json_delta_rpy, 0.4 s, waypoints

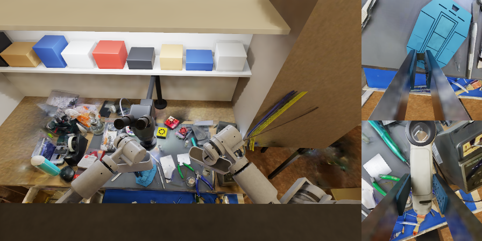R 382 -127 118, 26 -12 -96, -44 -90 -1, 31. L 366 207 45, -1 0 -100, 11 -99 0, 10. Base. Camera 60 1 882, 61 0 -79, 0 -100 0

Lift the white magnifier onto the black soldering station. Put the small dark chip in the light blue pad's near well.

{"right": {"position": {"x": -15.4, "y": 2.2, "z": 9.0}, "rotation": {"roll": 0.0, "pitch": 0.3, "yaw": -0.1}, "grip": 0.00}, "left": {"position": {"x": -6.1, "y": -14.6, "z": -12.1}, "rotation": {"roll": 0.2, "pitch": -0.1, "yaw": 3.1}, "grip": 0.00}, "base": {"forward": 0.0, "left": -0.1, "turn_left": -0.1}}
